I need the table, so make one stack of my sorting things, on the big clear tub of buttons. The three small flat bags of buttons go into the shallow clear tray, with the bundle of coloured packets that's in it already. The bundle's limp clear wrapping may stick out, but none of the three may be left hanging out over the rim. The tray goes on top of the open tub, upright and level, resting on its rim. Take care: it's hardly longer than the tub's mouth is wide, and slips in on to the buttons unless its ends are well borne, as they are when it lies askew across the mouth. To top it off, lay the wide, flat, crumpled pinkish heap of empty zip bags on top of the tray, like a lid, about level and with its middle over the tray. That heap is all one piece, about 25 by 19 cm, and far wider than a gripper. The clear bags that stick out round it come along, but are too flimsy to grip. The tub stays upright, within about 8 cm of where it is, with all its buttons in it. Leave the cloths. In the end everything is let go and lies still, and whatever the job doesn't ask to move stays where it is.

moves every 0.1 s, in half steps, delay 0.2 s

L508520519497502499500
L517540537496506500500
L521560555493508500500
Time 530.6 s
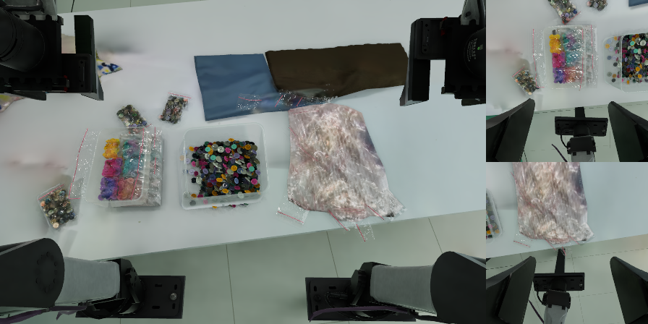C565 R572595323500588548600502496087 L431601327504589546600496498087

L526572566491508501500
L525570572494508502500
L519550555
L519546555498504501500
L521550558498504501500
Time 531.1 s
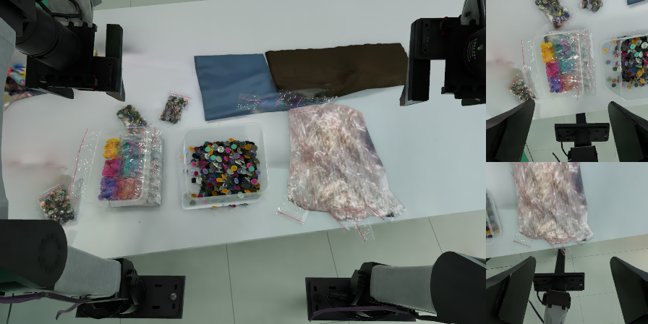C565 R572595323500588548600502496087 L435612336507592539600496492087

L526564566496506500500
L522554552496504500500
L521556551496504500500
L520556554496504500500
L526566562494506502500
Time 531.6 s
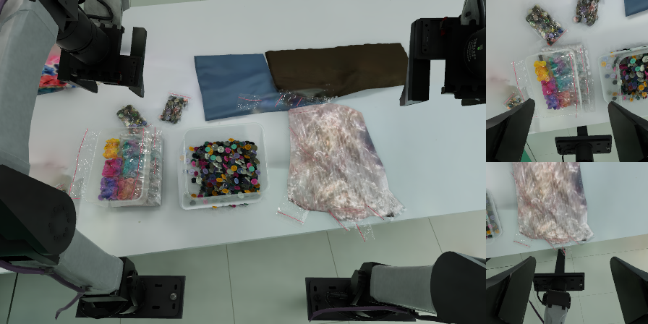C565 R572595323500588548600502496087 L439622345508593536599496487087

L523556550494506502500
L522550552496506500500
L523542557500506500500
L527550568500508500500
L524542556500508500500
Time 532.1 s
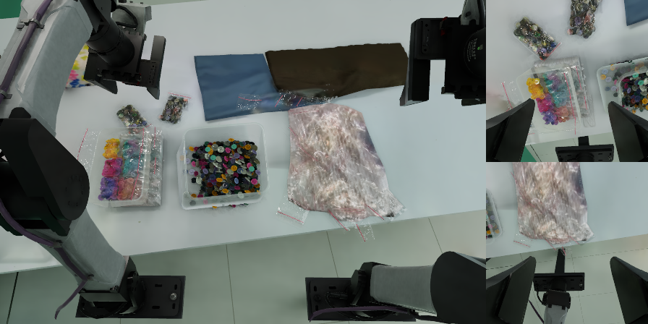C565 R572595323500588548600502496087 L442634354509595529599496484087

L526546555498508501500
L525544557498508501500
L527550568498510501500
L524544551498508501500
L517550534496508500500
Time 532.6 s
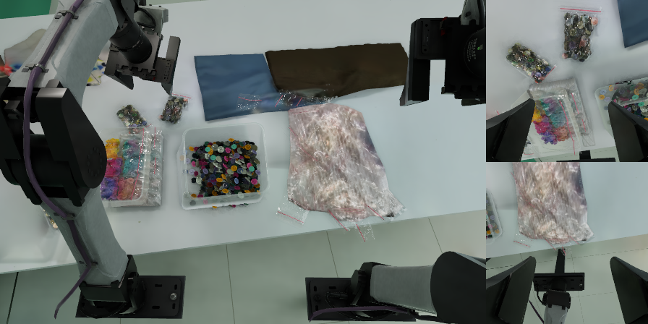C565 R572595323500588548600502496087 L446644364510596527598496480087

L514544525498506501500
L513542527500506500500
L513542527500508500500
L513534520498506501500
L510530515500506500500
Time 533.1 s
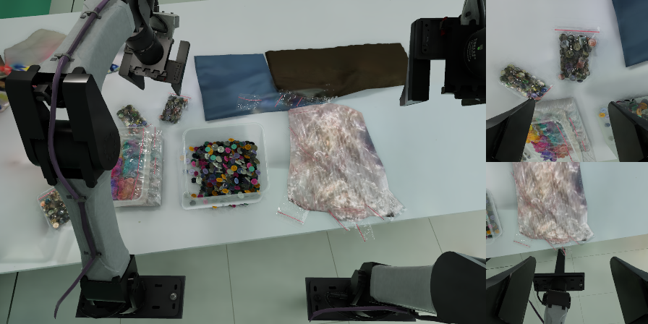C565 R572595323500588548600502496087 L449653370510597524598495478087

L508524512
L508524509
L507530503
L505534497
L505534497497504502500
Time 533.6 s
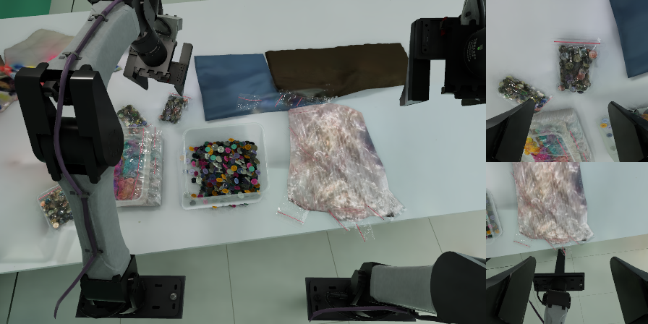C565 R572595323500588548600502496087 L449657372510596525597496477087

L505534497497504502500
L507528496497504502500
L507522496496504500500
L507520496496504500500
L506518494496504500500
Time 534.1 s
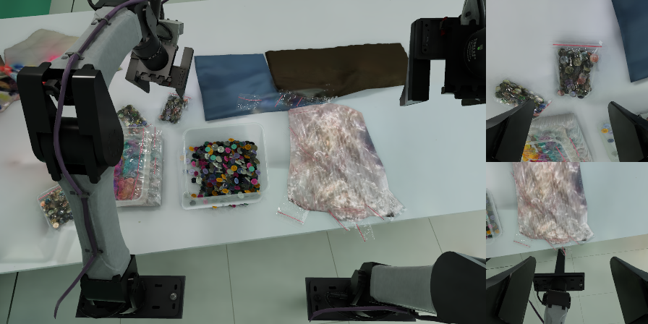C565 R572595323500588548600502496087 L449659373510596526597496477087

L506518494494504502500
L506518494494504502500
L505518492494504502500
L505514492
L501508494
L500504496
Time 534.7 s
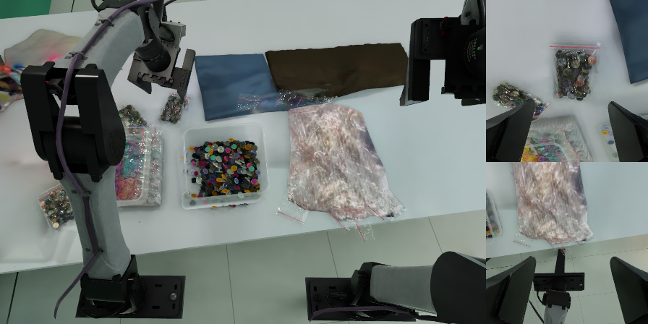C565 R572595323500588548600502496087 L450661373510596525597496476087

L500504496
L500502496
L500502496
L500502496
L500502496
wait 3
L502522503
L503542508
L504542509
L503542515
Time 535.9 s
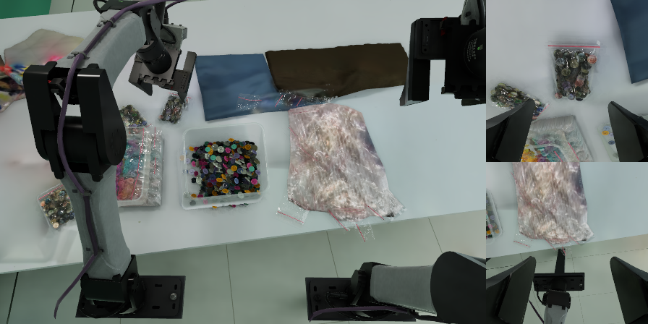C565 R572595323500588548600502496087 L450663372510597523597496475087

L504532521509498499500
L504528524511498498500
L504522524511498498500
L504520524509498499500
L504516521509498499500
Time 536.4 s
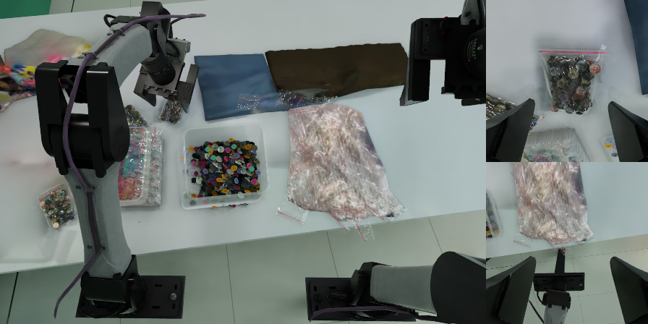C565 R572595323500588548600502496087 L450672371510598520597495475087

L503516519509498499500
L504516517508498497500
L502516518508498497500
L503512519508498497500
L502508518509498499500
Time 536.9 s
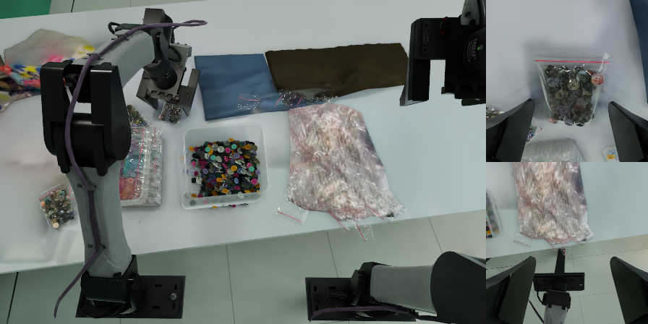C565 R572595323500588548600502496087 L450676371510597520597496475087

L501508516506498498500
L501508516506498498500
L502508518506498498500
L502508518506498498500
L502508518506498498500
L501508516506498498500
L503508515506498498500
L501508516506498498500
L501508516506498498500
L501508516506498498500
L501508516506498498500
L502508518506498498500
L501508516506498498460
L501508516506498498460
L501508513506498498460
L500508507502498499460
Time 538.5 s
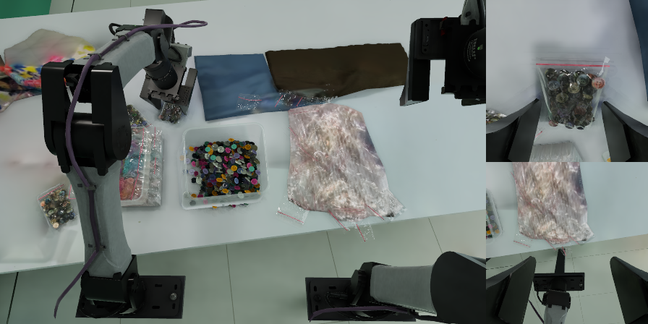C565 R572595323500588548600502496087 L450676372510597522597496475060

L500508504502498499460
L500508504502498499460
L499508506502498499460
L499488506
L499470506
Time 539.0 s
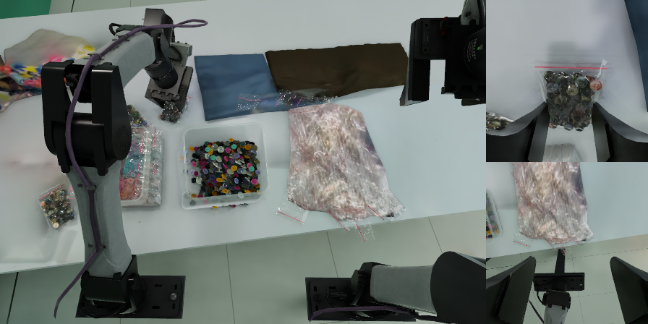C565 R572595323500588548600502496087 L451676373510597523597496475047

L499430506
L499390506
L492356491503496501490
L484344465
L472376423496490500490
L462392405497486499490
L455408398502484499490
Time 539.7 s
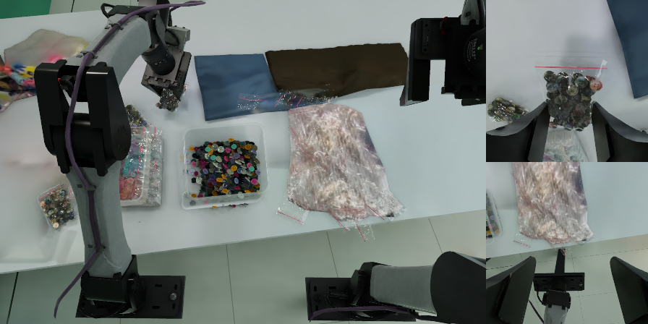C565 R572595323500588548600502496087 L451666374510597524597496475047

L462426427503486501490
L462440434506484501490
L463448431507484500490
L457450416507482500490
L466440451513486499490
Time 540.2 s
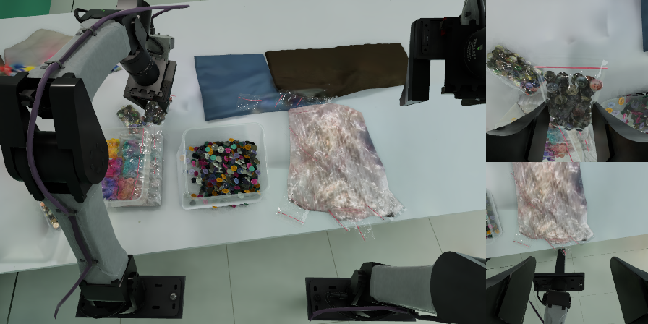C565 R572595323500588548600502496087 L445659358508598519598495482047

L465436461519486500490
L466444455517486501490
L459452429513484501490
L469448451513486501490
L467448452514486500490
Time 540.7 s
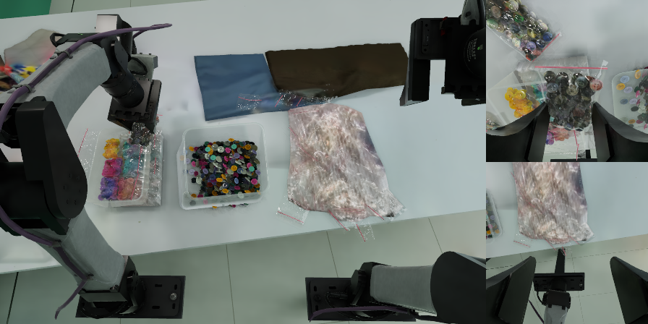C565 R572595323500588548600502496087 L438659343507598519599495489047

L466452448514486500490
L458458425512484500490
L468456447512488500490
L470460450513488501490
L470468443511490502490
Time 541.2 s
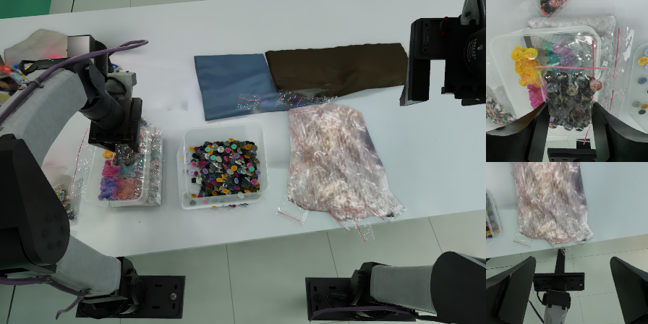C565 R572595323500588548600502496087 L431657330504598520600496499047

L466474429508490502490
L471492447510492501490
L482508471511498502490
L492518488510502501490
L494514502513502501490
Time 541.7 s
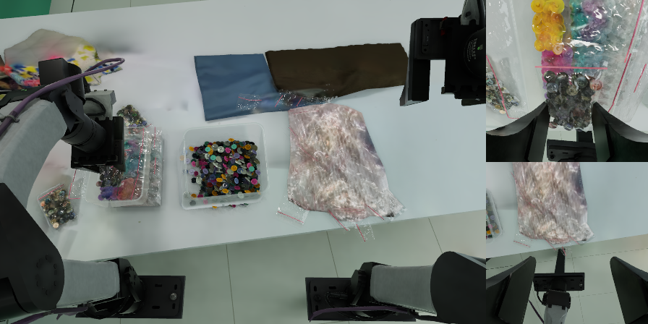C565 R572595323500588548600502496087 L426659319502598521600496507047

L493506512516502502490
L494504513514502500490
L494498513513502501490
L496496512510502501490
L497500509509500499490
